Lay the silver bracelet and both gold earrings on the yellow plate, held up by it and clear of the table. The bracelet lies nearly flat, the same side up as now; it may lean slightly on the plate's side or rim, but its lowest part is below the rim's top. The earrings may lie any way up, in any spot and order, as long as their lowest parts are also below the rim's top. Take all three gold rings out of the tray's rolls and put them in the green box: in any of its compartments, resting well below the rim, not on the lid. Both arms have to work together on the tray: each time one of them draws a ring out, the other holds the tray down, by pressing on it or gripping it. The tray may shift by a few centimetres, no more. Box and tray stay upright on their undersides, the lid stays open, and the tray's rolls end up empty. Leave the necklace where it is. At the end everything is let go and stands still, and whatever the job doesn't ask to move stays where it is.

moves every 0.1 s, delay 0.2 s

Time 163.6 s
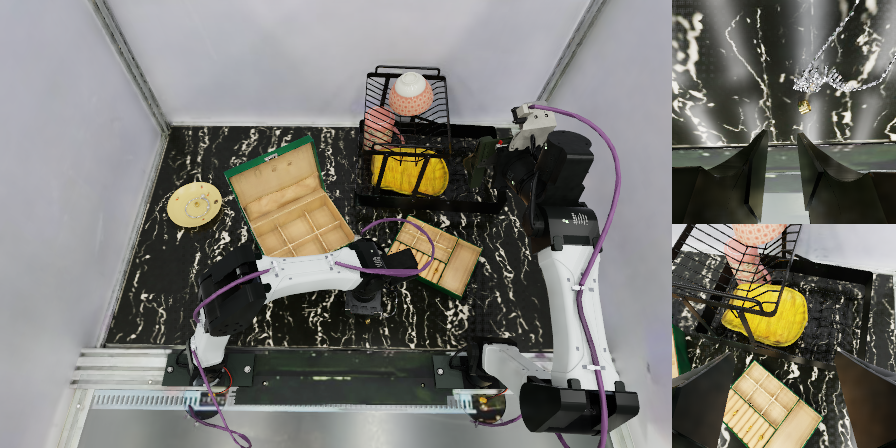C560 R571655379480532592598502521083 L511729321499599514599503489024

L510500500503504498500
L510502499503504498500
L509504499502504499500
L508505499502504499500
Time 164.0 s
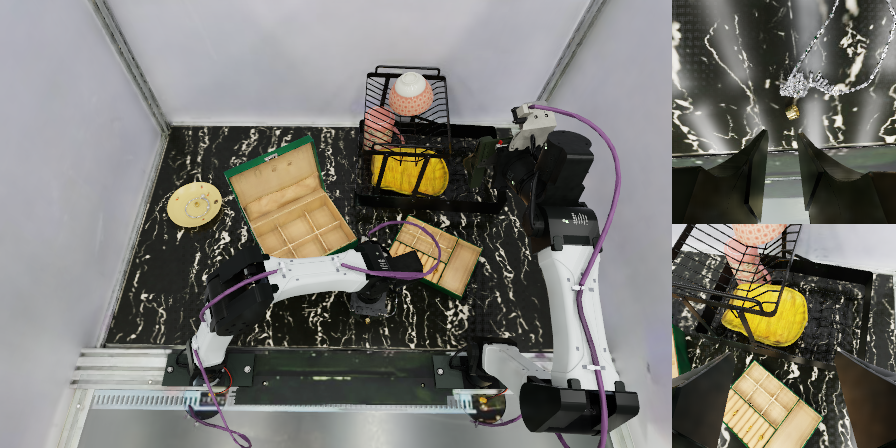C560 R571655379480532592598502521083 L514731321500599514599502486024

L506506499502503500500
L505504498502503500500
L503501498
L502500497
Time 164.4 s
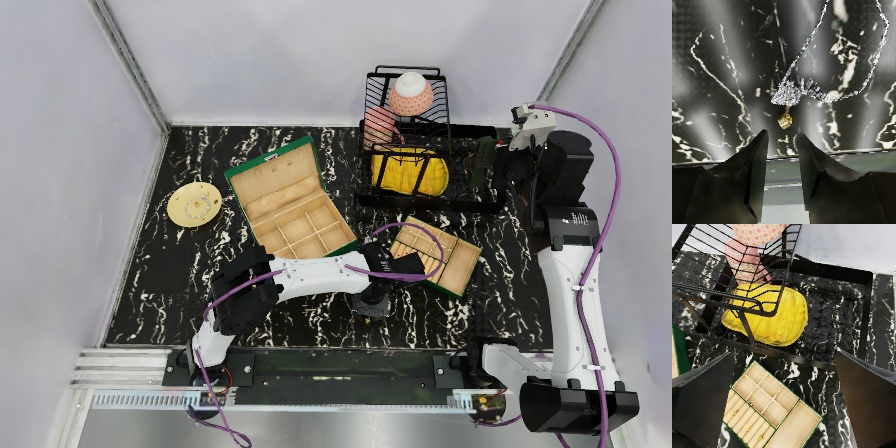C560 R571655379480532592598502521083 L515733321502599515599501484024

L501499497
L501499497
L501499497
L501499497
L500499497
hold
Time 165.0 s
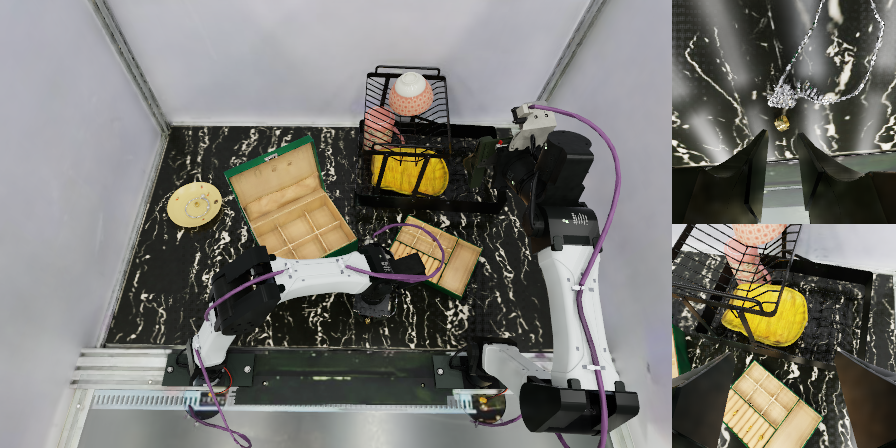C560 R571655379480532592598502521083 L516734321502599515599500483024

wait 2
L499504499
L499508500
L499512500
L498515501
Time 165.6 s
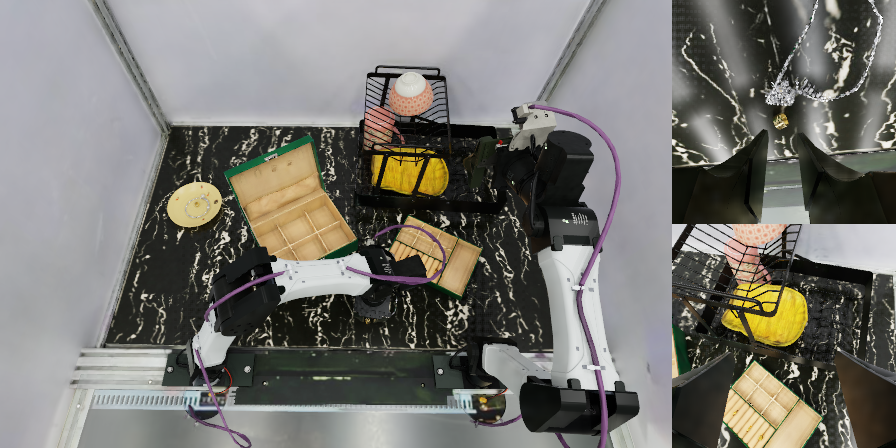C560 R571655379480532592598502521083 L516734321502599516598500482024

L497516500
L498515500
L499512500
L499510501
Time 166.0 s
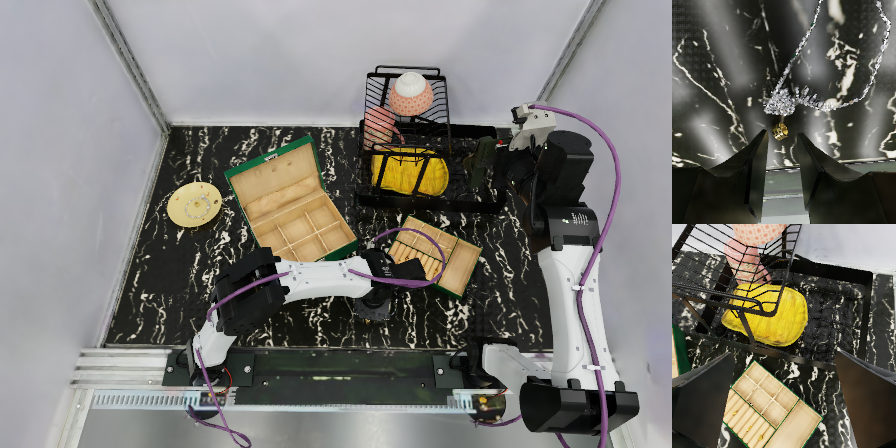C560 R571655379480532592598502521083 L516737321502599516598501482024

L499507501
L498506500
L498506500501500500476
L498506500501499500476
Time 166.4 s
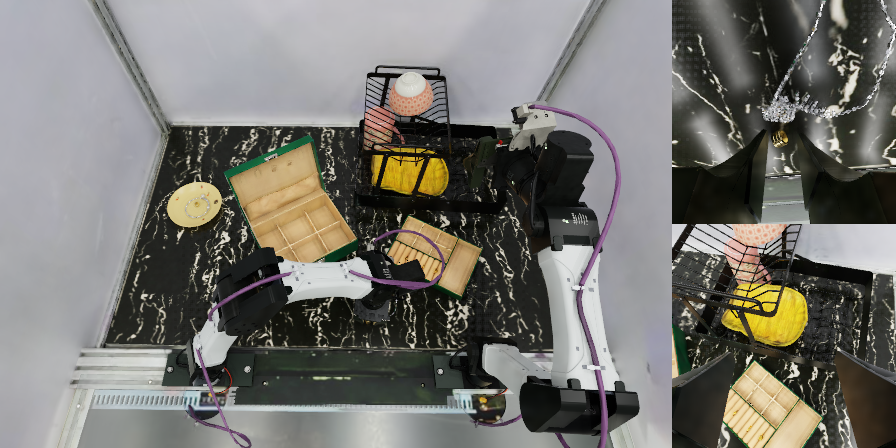C560 R571655379480532592598502521083 L516739321502599516598501482024

L496506500500499501486
L493506500500499503491
L493506499500499503491
L493506500500499503491
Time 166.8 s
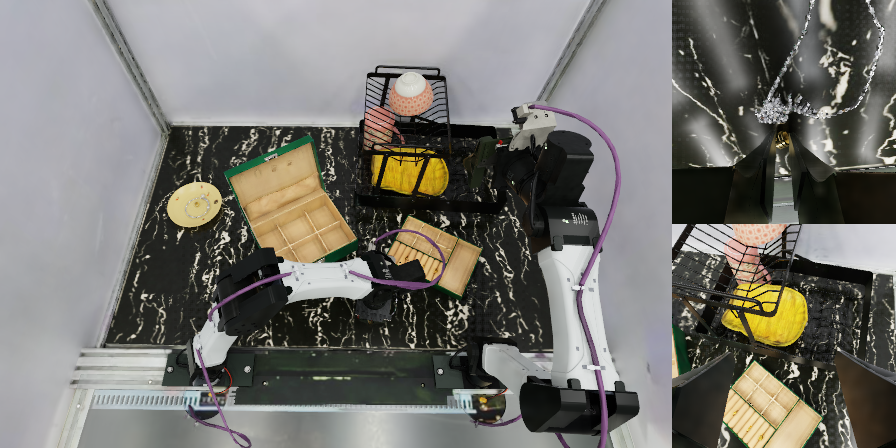C560 R571655379480532592598502521083 L517739321504599516598499482010

L493497500
L493489500
L494479500
L495470500
L498463501
L499460501
L497467501
L497473501
